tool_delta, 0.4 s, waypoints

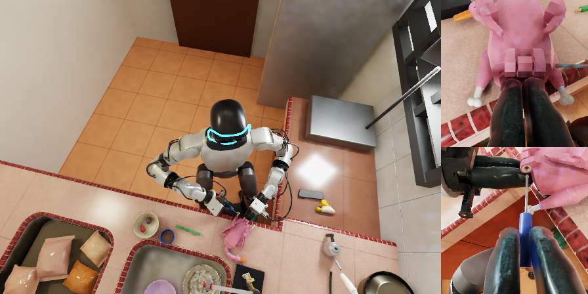R 33 965 173, 79 55 -26, -55 45 -71, 7. L 117 994 122, -56 47 -68, -77 -1 64, 0. Camera 1127, 0 90 43, 100 0 0

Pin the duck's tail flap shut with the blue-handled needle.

R504500504502499497493 L500500500
